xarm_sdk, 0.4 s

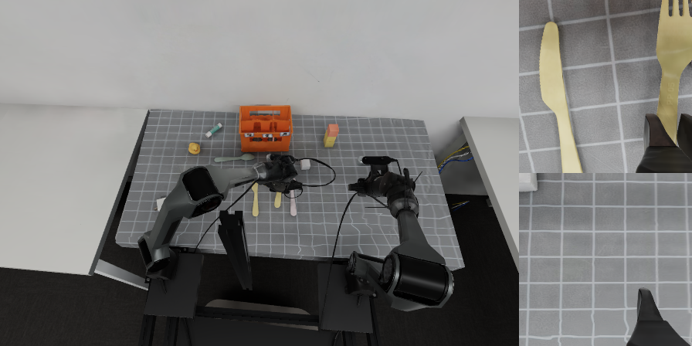R 253 -324 139, 42 1 -91, 5 -100 1, 34. L 271 -54 48, 17 -1 -99, -9 -100 0, 15. Camera -165 -7 941, 49 3 -87, 7 -100 1
right.set_servo_cartesian([252.5, -324.3, 139.3, 179.5, -24.6, 3.0])
right.set_gripper_position(287)
left.set_servo_cartesian([270.6, -53.9, 47.7, -179.9, -9.9, -4.9])
left.set_gripper_position(124)

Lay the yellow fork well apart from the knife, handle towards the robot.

right.set_servo_cartesian([252.7, -324.4, 139.3, 179.4, -24.6, 3.0])
right.set_gripper_position(283)
left.set_servo_cartesian([287.1, 3.5, 54.9, -179.8, -9.6, -3.2])
left.set_gripper_position(0)
